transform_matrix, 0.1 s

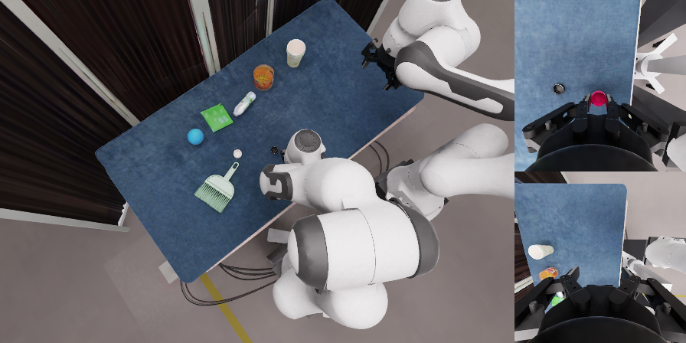R 336 -251 316, 1 0 -100, -100 -2 -1, 85. L 292 69 60, 1 0 -100, -100 2 -1, 30. Camera 157 336 1144, 18 -15 -97, -60 -80 1
right matrix: 0.023 -1.000 0.013 0.336 -1.000 -0.023 -0.004 -0.251 0.004 -0.013 -1.000 0.316; gripper: 0.085
left matrix: -0.018 -1.000 0.013 0.292 -1.000 0.018 0.004 0.069 -0.005 -0.013 -1.000 0.060; gripper: 0.030

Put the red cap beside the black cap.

left matrix: -0.016 -1.000 0.001 0.317 -1.000 0.016 0.003 0.059 -0.003 -0.001 -1.000 0.064; gripper: 0.000
